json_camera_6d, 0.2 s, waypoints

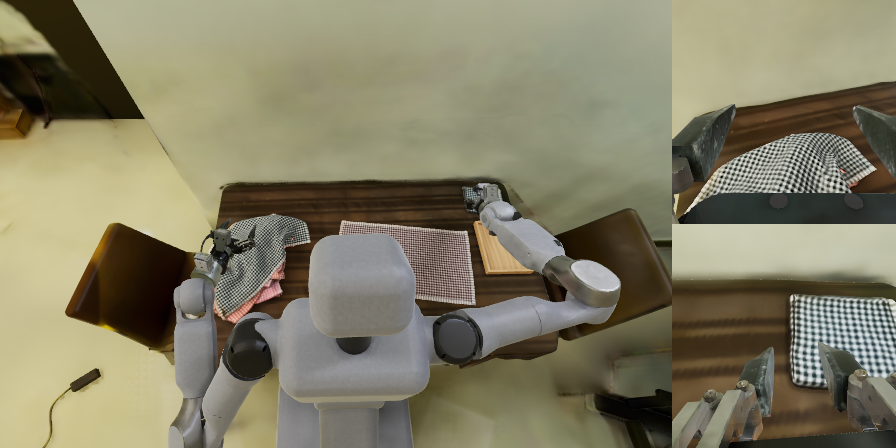R 536 -98 1378, 9 -25 96, 99 -10 -11, 37. L -305 -3 1137, 24 -68 70, 97 23 -12, 88. Camera 1214, 1 -51 -86
{"right": {"position": [0.536, -0.098, 1.378], "rotation": [-0.122, -0.964, -0.237, 0.989, -0.097, -0.115], "gripper": 0.037}, "left": {"position": [-0.305, -0.003, 1.137], "rotation": [0.081, -0.700, -0.709, 0.967, 0.229, -0.115], "gripper": 0.088}}

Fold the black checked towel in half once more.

{"right": {"position": [0.544, -0.112, 1.421], "rotation": [-0.103, -0.975, -0.195, 0.982, -0.069, -0.174], "gripper": 0.036}, "left": {"position": [-0.305, -0.003, 1.137], "rotation": [0.081, -0.700, -0.709, 0.967, 0.229, -0.115], "gripper": 0.088}}
